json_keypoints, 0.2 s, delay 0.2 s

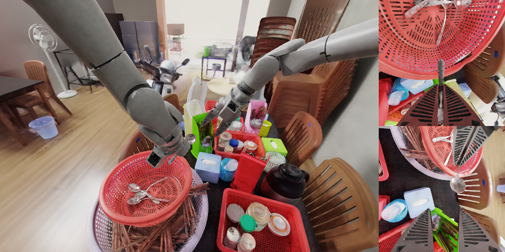R 608 -62 327, 19 43 -88, 41 78 48, 64. L 519 72 278, 57 -5 -82, 53 78 32, 8. Base. Camera 53 25 746, 81 1 -58, 1 -100 1
{"right": {"points": [585.1, -114.4, 432.1, 591.2, -95.1, 306.5, 625.7, -29.5, 346.5]}, "left": {"points": [449.7, 78.9, 375.9, 526.0, 83.1, 282.4, 511.2, 61.4, 273.5]}, "base": [0.0, 0.0, 0.000]}

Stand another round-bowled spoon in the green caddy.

{"right": {"points": [581.6, -114.0, 435.7, 579.6, -90.6, 310.5, 621.2, -27.4, 351.0]}, "left": {"points": [454.6, 73.4, 376.6, 531.3, 71.3, 283.8, 519.8, 56.5, 276.7]}}
